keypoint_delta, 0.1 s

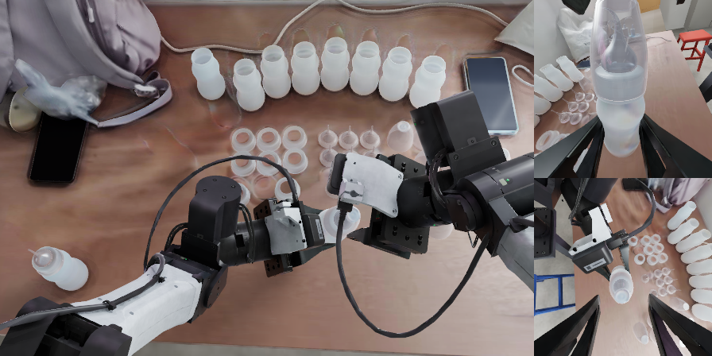R 59 639 241, -58 79 20, 21 -10 97, 64. L 10 738 253, 88 40 26, 19 20 -96, 45. Camera 839, -9 91 42, 100 10 0

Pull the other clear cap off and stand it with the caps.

R480532506502501491507506500 L500500500491491543509509457
